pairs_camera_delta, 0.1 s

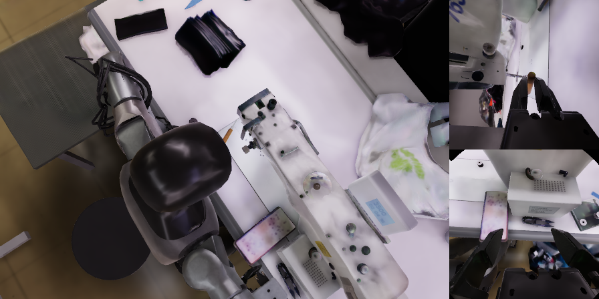R 108 318 914, 54 -25 81, 60 79 -15, 81. L -15 -8 1009, 92 19 35, -40 46 80, 11. Camera 1051, 0 -19 -98

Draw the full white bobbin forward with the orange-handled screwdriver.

R: position x=+0 y=+0 z=+0 grip=+1 | L: position x=+5 y=+6 z=-6 rotation rx=-2.3 ry=+0.8 rz=-1.3 grip=-11
